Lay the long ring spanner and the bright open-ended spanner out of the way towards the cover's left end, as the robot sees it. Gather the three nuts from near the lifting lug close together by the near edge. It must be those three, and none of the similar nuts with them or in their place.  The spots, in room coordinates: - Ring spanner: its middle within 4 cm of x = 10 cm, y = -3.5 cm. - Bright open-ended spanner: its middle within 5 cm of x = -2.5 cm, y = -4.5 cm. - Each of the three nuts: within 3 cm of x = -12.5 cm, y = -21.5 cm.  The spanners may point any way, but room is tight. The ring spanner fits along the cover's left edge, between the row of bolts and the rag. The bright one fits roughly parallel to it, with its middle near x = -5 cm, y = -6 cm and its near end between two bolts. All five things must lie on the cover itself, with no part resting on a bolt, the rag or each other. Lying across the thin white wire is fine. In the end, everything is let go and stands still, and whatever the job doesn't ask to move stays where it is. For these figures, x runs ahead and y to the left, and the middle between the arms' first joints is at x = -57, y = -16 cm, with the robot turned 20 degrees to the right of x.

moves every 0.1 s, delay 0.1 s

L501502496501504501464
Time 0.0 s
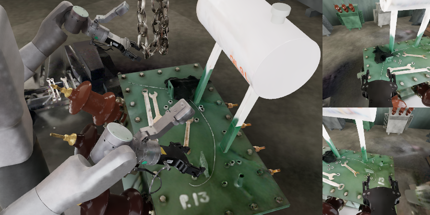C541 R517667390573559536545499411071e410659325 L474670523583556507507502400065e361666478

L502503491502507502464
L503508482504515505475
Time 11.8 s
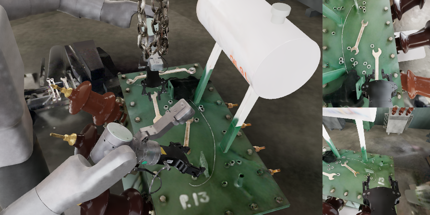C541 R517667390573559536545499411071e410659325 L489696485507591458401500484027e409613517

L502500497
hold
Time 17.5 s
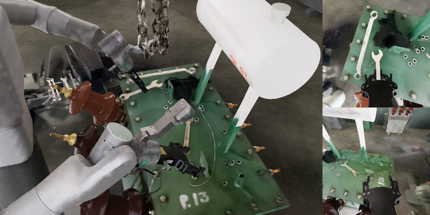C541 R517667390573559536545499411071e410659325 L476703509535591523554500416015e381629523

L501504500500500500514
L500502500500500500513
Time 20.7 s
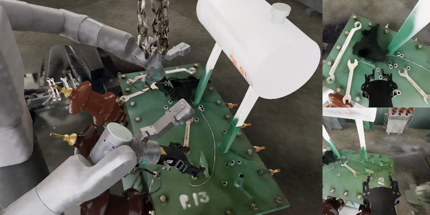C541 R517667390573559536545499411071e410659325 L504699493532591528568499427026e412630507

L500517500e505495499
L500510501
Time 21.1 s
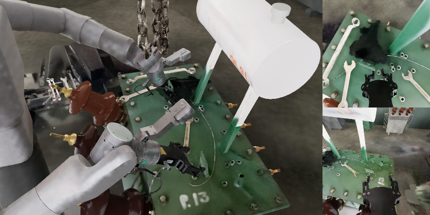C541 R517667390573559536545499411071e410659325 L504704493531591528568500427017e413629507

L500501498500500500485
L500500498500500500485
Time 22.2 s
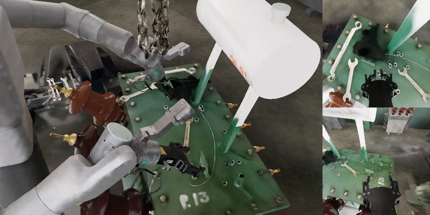C541 R517667390573559536545499411071e410659325 L502697491531591529568500427016e413625509

hold
L493499493
L487498486500502500490
L479499477500510500490
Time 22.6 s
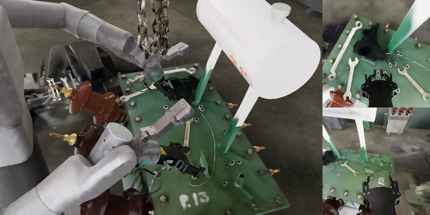C541 R517667390573559536545499411071e410659325 L499696488532590528566500425016e412626510

L474499472500517500490
L472499471500518501490e486492515
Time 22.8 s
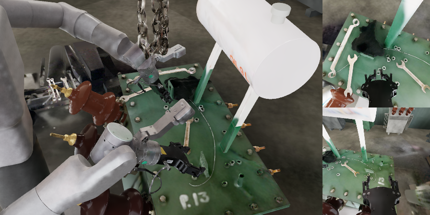C541 R517667390573559536545499411071e410659325 L496696483535590525559500419016e409625512

L474498473500517501490e489489514
L478499477500515500490
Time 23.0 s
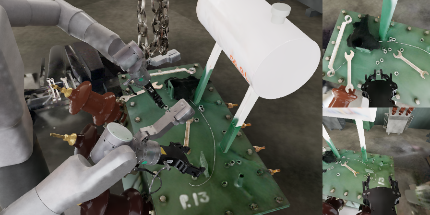C541 R517667390573559536545499411071e410659325 L489696477537591520547500412016e407623515

L481501480500514500490
L485509485500512500490
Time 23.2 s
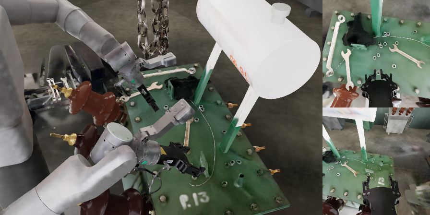C541 R517667390573559536545499411071e410659325 L487696474539591517540500408016e405623516

L489514489500510500490
L492518494500505501490e500497501
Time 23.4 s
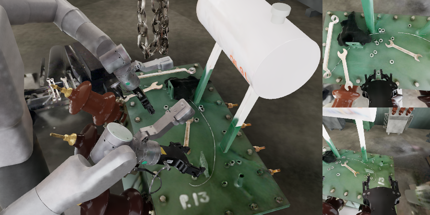C541 R517667390573559536545499411071e410659325 L485698471540590514533500406016e404623517

L495518497e503497499
L500512501
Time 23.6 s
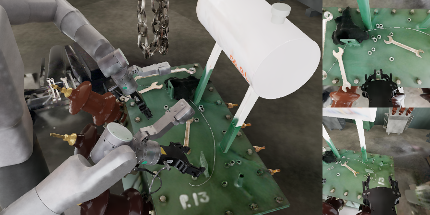C541 R517667390573559536545499411071e410659325 L484702471540591514532500405016e404623517

L501508500
L501505499500500500514
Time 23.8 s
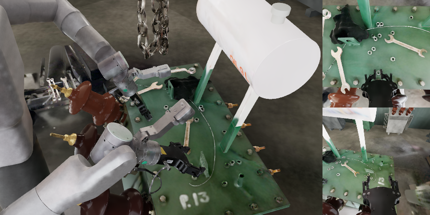C541 R517667390573559536545499411071e410659325 L484703471540591514532500405016e405623517

L499503499500500500511
L500501499500500500509
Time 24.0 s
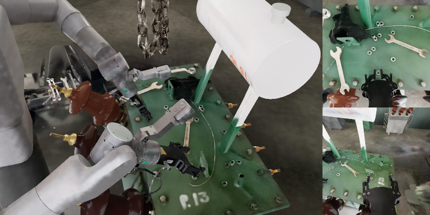C541 R517667390573559536545499411071e410659325 L484704471540591514532500405026e405623517

Le502495501
Le502495501
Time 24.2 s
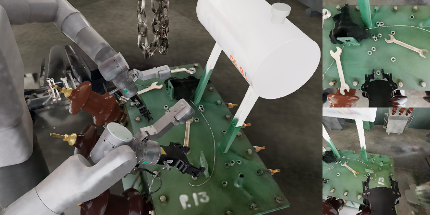C541 R517667390573559536545499411071e410659325 L483704471540591514532500405026e405622517

hold
hold
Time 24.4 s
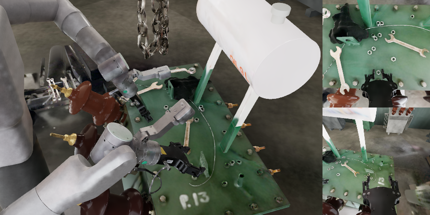C541 R517667390573559536545499411071e410659325 L484704471540591514532501405026e405622517

hold
hold
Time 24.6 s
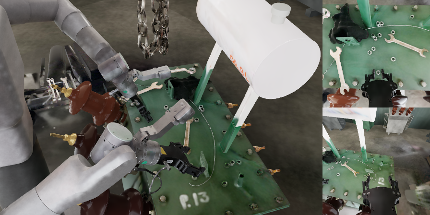C541 R517667390573559536545499411071e410659325 L484704471540591514532501405026e405622517

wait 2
L500492501
L500484501499501500500
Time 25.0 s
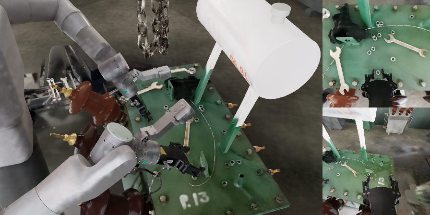C541 R517667390573559536545499411071e410659325 L483704471539591514532500405026e405621517

L504478504500513499500
L508478508500524499500
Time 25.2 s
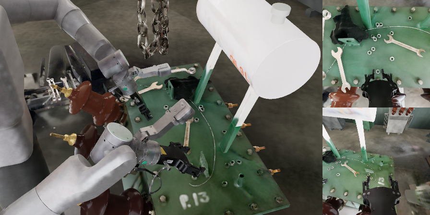C541 R517667390573559536545499411071e410659325 L484700470541591510524499403026e404619519

L513484518501528500500
L517490524501530500500
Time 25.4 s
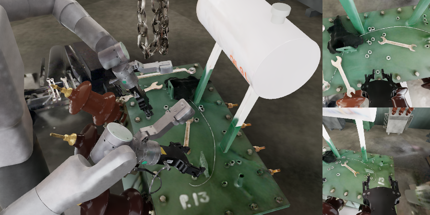C541 R517667390573559536545499411071e410659325 L487696471542591500502499400026e402615521

L518496529501530500500
L517499530501529500500
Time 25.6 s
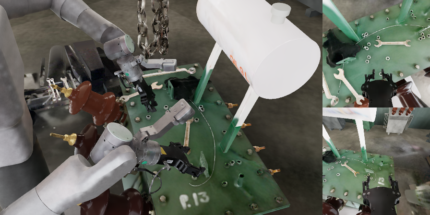C541 R517667390573559536545499411071e410659325 L490695476542590490478499402026e401611523

L516501528501527500500
L516502526502527500500
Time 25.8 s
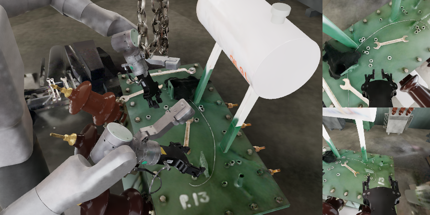C541 R517667390573559536545499411071e410659325 L493695480539590482459499409026e401608523

L513501520502520500500
L510500515501512500500
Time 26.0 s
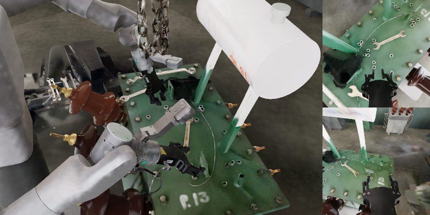C541 R517667390573559536545499411071e410659325 L496696484535590476445500417026e404605523

L505500507501506500500e504501498
L502500504e500504499
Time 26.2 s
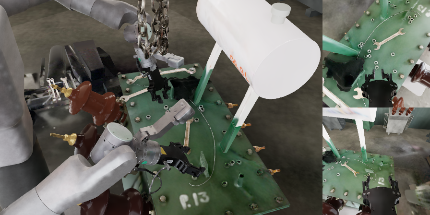C541 R517667390573559536545499411071e410659325 L497695486534591475441501420026e405605522

hold
L499501500
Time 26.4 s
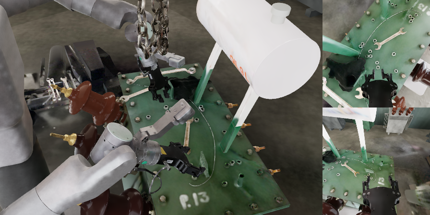C541 R517667390573559536545499411071e410659325 L497695486534591475441501420026e405605522

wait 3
L503507498
L506513495
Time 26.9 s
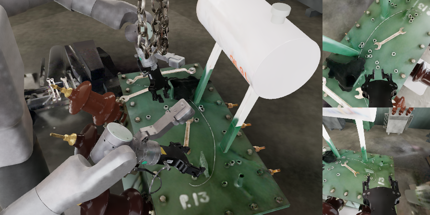C541 R517667390573559536545499411071e410659325 L498696486534591475441500419026e406606521

L506518494
L504521496
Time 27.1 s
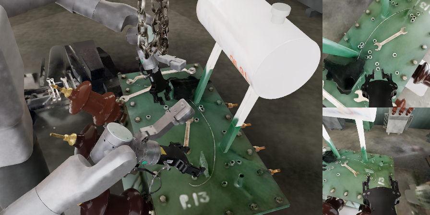C541 R517667390573559536545499411071e410659325 L499699484534591475441500420026e407607520

L502517499
L500512500
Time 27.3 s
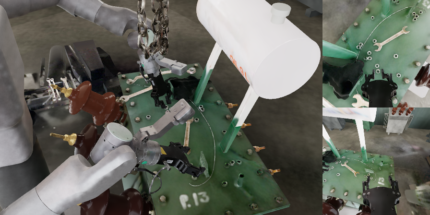C541 R517667390573559536545499411071e410659325 L499703484534591475441500420026e408609519

L500505500500500500474
L500503500500500500474
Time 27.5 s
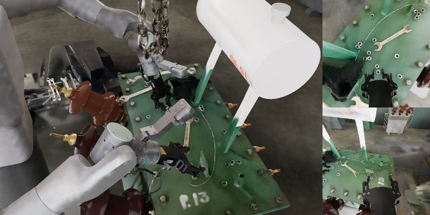C541 R517667390573559536545499411071e410659325 L499704484534591475441500419017e409610519

L501501500500500500484
L500501500500500500484
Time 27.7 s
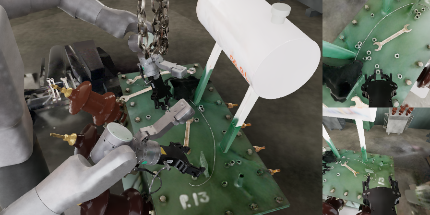C541 R517667390573559536545499411071e410659325 L500704484534591475441500419017e409610519

L500501500500500500484
L498493501
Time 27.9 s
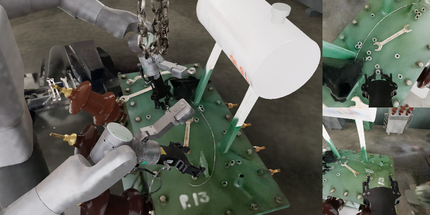C541 R517667390573559536545499411071e410659325 L500704484534591475441500419017e409610519

L496486502
L497480503
